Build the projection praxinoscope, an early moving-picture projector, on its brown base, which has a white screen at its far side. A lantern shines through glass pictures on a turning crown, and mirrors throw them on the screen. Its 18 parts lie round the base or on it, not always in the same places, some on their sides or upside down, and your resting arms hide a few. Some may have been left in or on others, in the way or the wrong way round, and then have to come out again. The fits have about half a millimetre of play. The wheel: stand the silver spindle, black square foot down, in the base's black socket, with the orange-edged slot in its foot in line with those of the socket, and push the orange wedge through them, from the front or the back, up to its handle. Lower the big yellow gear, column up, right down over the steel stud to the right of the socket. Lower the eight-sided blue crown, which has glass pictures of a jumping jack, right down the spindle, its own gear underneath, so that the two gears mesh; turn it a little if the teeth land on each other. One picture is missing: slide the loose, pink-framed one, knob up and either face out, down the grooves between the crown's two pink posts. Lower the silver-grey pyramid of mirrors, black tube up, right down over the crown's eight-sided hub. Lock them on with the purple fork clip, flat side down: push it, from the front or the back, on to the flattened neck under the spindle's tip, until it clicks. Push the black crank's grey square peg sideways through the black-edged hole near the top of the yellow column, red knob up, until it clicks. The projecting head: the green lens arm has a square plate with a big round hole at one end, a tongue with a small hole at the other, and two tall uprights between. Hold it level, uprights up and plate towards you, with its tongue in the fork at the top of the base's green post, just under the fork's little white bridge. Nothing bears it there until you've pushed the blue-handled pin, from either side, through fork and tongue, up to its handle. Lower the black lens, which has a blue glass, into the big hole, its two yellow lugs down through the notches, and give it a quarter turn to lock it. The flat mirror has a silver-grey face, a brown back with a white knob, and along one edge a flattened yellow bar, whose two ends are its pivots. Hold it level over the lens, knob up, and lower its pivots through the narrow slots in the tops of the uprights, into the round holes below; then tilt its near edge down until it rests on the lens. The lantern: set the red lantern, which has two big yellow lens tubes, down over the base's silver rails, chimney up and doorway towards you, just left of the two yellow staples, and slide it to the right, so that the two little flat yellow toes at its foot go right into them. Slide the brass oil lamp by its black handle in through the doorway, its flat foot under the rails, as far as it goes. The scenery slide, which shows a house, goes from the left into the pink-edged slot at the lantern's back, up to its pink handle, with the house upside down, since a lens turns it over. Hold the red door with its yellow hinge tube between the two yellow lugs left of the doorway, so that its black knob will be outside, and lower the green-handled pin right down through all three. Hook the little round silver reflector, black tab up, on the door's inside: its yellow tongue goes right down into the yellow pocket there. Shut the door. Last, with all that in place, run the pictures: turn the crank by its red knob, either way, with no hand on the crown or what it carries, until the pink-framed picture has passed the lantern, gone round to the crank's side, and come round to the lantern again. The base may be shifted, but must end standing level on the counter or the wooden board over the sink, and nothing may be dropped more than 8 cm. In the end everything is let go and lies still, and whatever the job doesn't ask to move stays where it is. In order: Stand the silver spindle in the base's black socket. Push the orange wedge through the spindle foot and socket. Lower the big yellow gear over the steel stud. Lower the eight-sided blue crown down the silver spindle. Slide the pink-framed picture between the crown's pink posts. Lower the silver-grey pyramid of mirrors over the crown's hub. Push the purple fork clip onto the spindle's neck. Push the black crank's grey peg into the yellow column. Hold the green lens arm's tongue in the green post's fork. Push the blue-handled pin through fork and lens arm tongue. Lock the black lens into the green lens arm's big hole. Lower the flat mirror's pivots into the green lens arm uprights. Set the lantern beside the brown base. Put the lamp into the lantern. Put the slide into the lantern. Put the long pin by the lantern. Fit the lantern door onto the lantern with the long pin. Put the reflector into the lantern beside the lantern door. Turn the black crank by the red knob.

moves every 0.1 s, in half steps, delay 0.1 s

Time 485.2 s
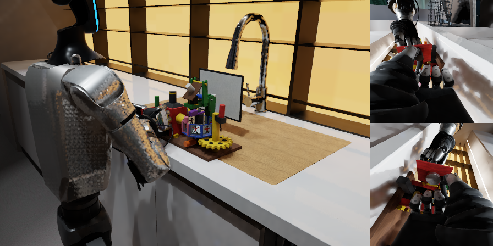C519 R469567488451495587413504451011e480567398 L461573492541498409589522540014e394554481

R502506500
R500508500500500502492
R500510500
R502512500
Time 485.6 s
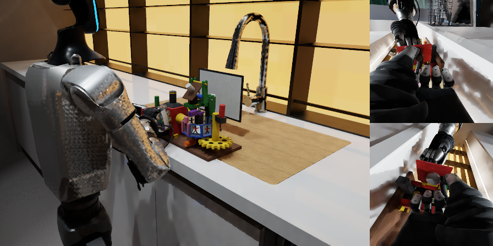C519 R469567488451494587413504451011e480567398 L461573492542498409589522540014e394554481

R500516500
R500500500500500500492
hold
hold
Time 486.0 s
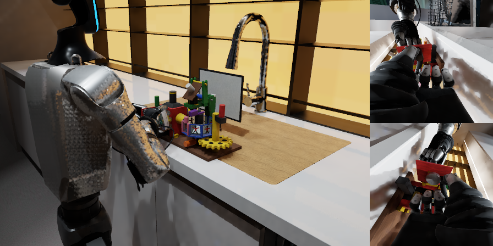C519 R469567488450493586413503450011e480567398 L461573492542498409589522540014e394554481

hold
hold
R500502498
R502502494
R502502496
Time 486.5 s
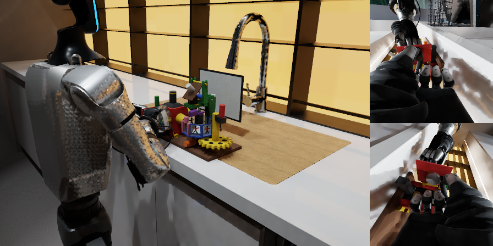C519 R469567488450493586413503450011e480567398 L461573492541498409589522540014e394554481

R500504496
R502508498
R502510498
R502510498
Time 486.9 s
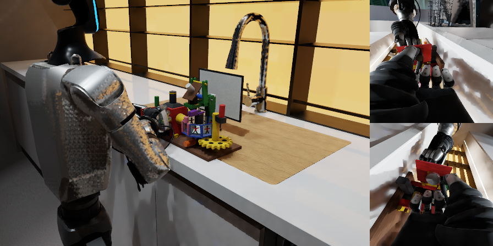C519 R469567488450493586413503450011e480567398 L461573492541498409589522540014e394554481

R502510498
R500510498
R500510498
R500508498
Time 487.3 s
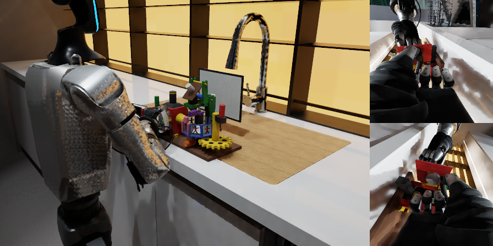C519 R469567487450492586413504450011e480567398 L461573492541498409589522540014e394554481

R500504498
R500502500
hold
R500504500
R500506498
R500506500
